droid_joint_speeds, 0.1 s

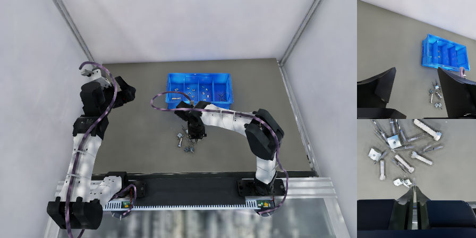R joints 51 109 80 -57 10 51, 217 -30 65, 16 -2 -99, 1 -100 2, 4. L joints -2 56 59 -25 7 -23, 332 267 300, 92 -14 -37, 2 -92 39, 84. Camera -149 21 952, 47 3 -88, -1 -100 -4

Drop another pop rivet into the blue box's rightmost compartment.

[0.00, 0.00, -0.01, 0.00, 0.00, 0.00, 1.00, 0.00, 0.00, 0.00, 0.00, 0.00, 0.00, 0.00]
